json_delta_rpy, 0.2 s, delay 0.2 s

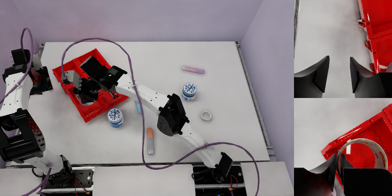R 300 251 127, -5 77 -63, 100 4 -2, 7. L 347 414 138, 48 14 -87, 29 -96 1, 39. Camera -180 -4 953, 50 -2 -86, -3 -100 1

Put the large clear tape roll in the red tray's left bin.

{"right": {"position": {"x": -0.6, "y": 0.5, "z": -20.2}, "rotation": {"roll": 0.1, "pitch": -0.3, "yaw": 0.1}, "grip": 0.00}, "left": {"grip": 0.46}}
